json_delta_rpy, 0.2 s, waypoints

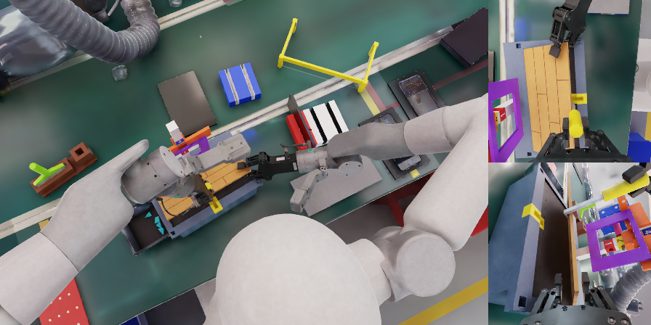R 326 -70 115, 34 91 -22, 44 5 90, 25. L 295 40 224, 3 -29 -96, -99 -11 0, 16. Camera 90 43 1037, 26 -12 -96, -42 -91 0

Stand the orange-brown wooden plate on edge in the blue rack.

{"right": {"position": {"x": 0.9, "y": -0.1, "z": -0.1}, "rotation": {"roll": 0.0, "pitch": -0.4, "yaw": 0.0}, "grip": 0.00}, "left": {"position": {"x": 0.0, "y": 0.1, "z": -0.2}, "rotation": {"roll": -0.1, "pitch": 0.0, "yaw": 0.0}, "grip": 0.00}}
